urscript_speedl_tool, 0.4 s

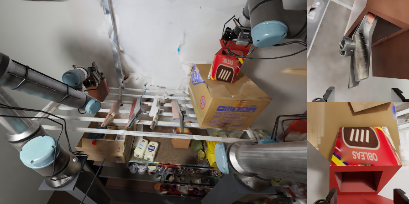R 419 196 680, 29 72 63, -91 -1 43, 88. L -458 397 825, -19 30 94, -94 22 -26, 87. Camera 679, -1 65 76, 100 1 0

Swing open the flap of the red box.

speedl(in_tool([-0.025, 0.001, 0.054, 0.00, 0.00, 0.00]), a=5) # right
rq_move(0) # right
speedl(in_tool([0.000, 0.000, 0.000, 0.00, 0.00, 0.00]), a=5) # left
rq_move(1) # left
